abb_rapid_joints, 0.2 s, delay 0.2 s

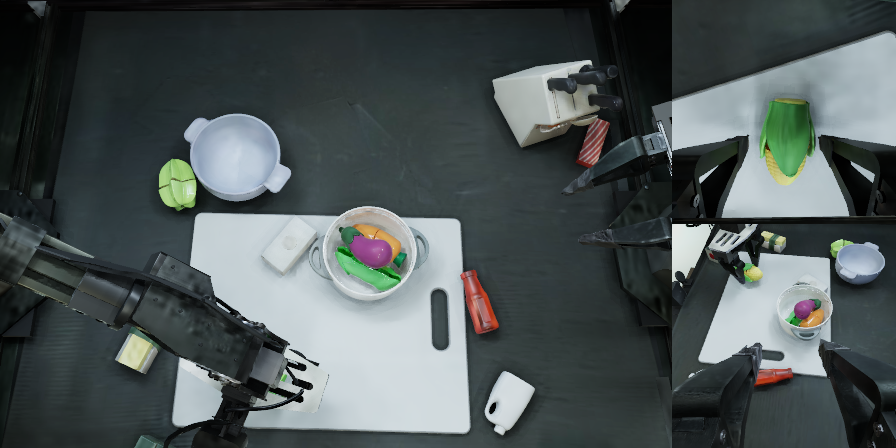R joints 1 -68 62 6 32 -6, -23 -231 237, -9 89 -45, 100 10 0, 42. L joints -21 19 12 0 58 87, -145 83 33, 1 0 -100, 33 94 0, 60. Camera -225 13 761, 35 -2 -94, -2 -100 1
T_ROB_R: MoveAbsJ [1.4,-68.4,62.1,6.3,32.4,-6.3], vmax, fine, tool0;
T_ROB_R: g_MoveTo 42.3;
T_ROB_L: MoveAbsJ [-21.4,19.4,12.4,0.1,58.3,86.9], vmax, fine, tool0;
T_ROB_L: g_MoveTo 60.3;

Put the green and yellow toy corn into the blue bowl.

T_ROB_L: MoveAbsJ [-21.4,19.9,13.0,0.2,57.1,86.6], vmax, fine, tool0;
T_ROB_L: g_MoveTo 60.7;
